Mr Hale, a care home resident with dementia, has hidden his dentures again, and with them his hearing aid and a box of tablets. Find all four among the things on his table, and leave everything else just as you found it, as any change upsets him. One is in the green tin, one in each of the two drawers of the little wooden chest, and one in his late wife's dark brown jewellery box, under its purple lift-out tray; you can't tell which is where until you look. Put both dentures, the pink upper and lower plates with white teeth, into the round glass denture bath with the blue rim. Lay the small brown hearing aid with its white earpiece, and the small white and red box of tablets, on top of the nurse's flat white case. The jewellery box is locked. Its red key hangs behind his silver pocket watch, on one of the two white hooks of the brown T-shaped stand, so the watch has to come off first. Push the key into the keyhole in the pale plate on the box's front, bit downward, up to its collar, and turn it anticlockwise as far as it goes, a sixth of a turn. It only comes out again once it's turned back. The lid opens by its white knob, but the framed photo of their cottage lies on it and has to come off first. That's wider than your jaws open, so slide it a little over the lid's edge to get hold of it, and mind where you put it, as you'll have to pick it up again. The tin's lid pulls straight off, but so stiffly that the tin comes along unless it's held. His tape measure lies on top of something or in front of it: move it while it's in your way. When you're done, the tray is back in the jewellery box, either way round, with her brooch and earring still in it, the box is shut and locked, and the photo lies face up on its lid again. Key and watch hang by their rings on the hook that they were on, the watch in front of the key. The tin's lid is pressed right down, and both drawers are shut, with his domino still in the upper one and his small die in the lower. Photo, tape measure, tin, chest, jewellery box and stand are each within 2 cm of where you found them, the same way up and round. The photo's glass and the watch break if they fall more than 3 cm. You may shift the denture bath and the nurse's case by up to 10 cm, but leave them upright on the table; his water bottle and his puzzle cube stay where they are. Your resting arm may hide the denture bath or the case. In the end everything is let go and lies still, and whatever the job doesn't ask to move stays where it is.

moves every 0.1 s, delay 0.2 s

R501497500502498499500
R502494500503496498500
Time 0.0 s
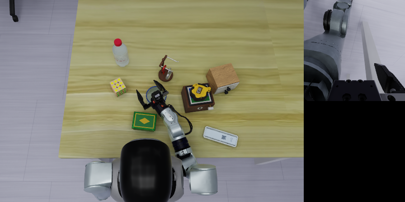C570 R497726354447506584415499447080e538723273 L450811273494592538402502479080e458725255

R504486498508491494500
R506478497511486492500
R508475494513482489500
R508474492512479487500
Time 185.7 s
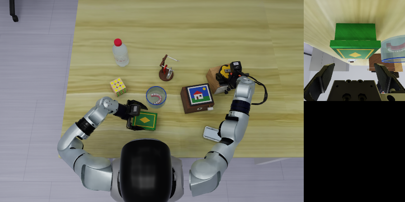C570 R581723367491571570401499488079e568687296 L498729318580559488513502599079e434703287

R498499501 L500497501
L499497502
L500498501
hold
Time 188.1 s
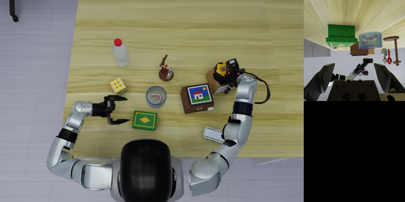C570 R570715365469566568411503455069e572687293 L476721327591535522479494598079e426703272

R458498462499462498490 L428485511516467489500
R464500461497465499490 L425486506516466491500
R473502464496472499490 L428489498516468495500
R479501469497477500490 L432490493515470498500
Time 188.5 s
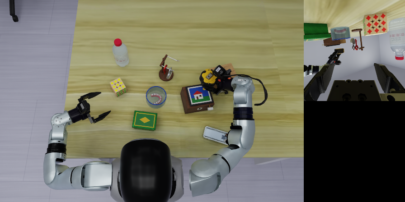C570 R555715353444568546439504421069e575688289 L453717332579515560442486580079e426705262

R488500478498485500490 L446491489512476500500
R492498485498490500490 L456492488510480501500
R497503493500495500490 L472495491507487502500
R500509497 L481497493504491502500
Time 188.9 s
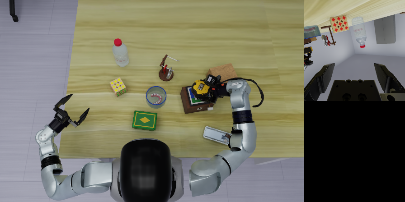C570 R549716345436571530458501409069e576689287 L433714331556503583420477555079e427706254

R501513500 L491500495502496501500
R500513502 L496502496
R502508502 L498503497
R502502502 L499503497
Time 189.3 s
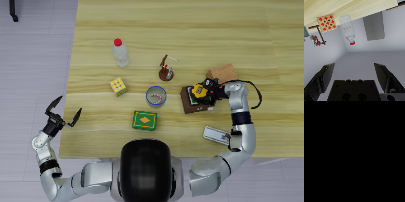C570 R548721343435570527461500408069e576691287 L428713330550499587416474548079e428707252

R502499502 L499503498
R502499502 L500502498
R502499502 L500502498
R502499502 L500502498
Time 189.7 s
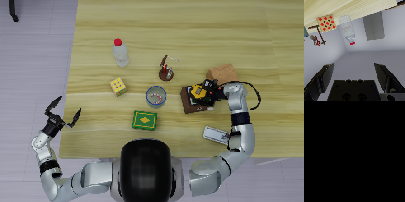C570 R548722343435570528461500408069e576691286 L428713329550499587416474548079e428707252

R502499501
R502499501
hold
hold
